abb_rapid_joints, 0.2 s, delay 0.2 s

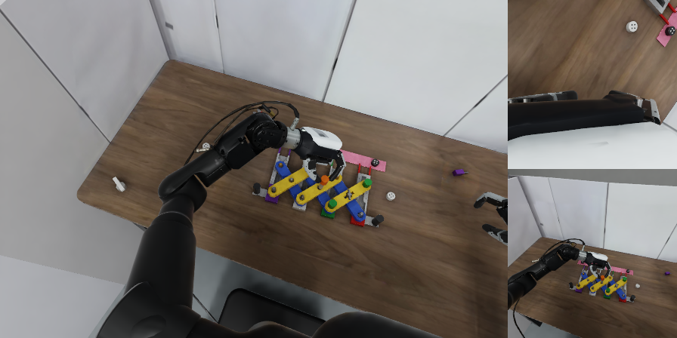R joints -3 -57 1 -11 -33 -14 18, 418 -348 137, 16 31 -94, 79 53 31, 38, tips -47 129 170, -44 183 167, -39 122 101, -55 121 97, -76 122 92. L joints -44 27 -34 12 14 -7 -50, 417 20 102, -52 -31 -80, 46 -89 5, 18, tips 28 138 174, 26 173 173, 27 120 107, 46 120 106, 67 124 106. Camera 56 99 807, 42 13 -90, 31 -95 0
T_ROB_R: MoveAbsJ [-2.6,-57.1,1.2,-11.1,-33.5,-14.0,18.4], vmax, fine, tool0;
T_ROB_R: g_MoveTo 38.1;
T_ROB_R: Set_thumb [-47.4,129.4,169.6];
T_ROB_R: Set_index [-43.8,183.0,167.0];
T_ROB_R: Set_middle [-39.2,121.9,100.5];
T_ROB_R: Set_ring [-55.3,121.4,96.5];
T_ROB_R: Set_little [-76.0,121.6,91.6];
T_ROB_L: MoveAbsJ [-44.3,27.2,-34.2,12.4,14.5,-7.4,-49.9], vmax, fine, tool0;
T_ROB_L: g_MoveTo 18.4;
T_ROB_L: Set_thumb [27.8,137.5,173.8];
T_ROB_L: Set_index [26.1,172.7,172.8];
T_ROB_L: Set_middle [27.4,120.3,106.9];
T_ROB_L: Set_ring [46.2,119.6,106.3];
T_ROB_L: Set_little [66.5,124.0,105.7];

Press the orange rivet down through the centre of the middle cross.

T_ROB_R: g_MoveTo 44.9;
T_ROB_R: Set_thumb [-47.2,130.0,169.4];
T_ROB_R: Set_index [-43.7,182.5,166.9];
T_ROB_L: MoveAbsJ [-43.6,27.0,-34.1,13.3,14.7,-8.7,-49.0], vmax, fine, tool0;
T_ROB_L: g_MoveTo 0.0;
T_ROB_L: Set_thumb [27.9,137.3,173.8];
T_ROB_L: Set_index [26.0,172.2,172.7];
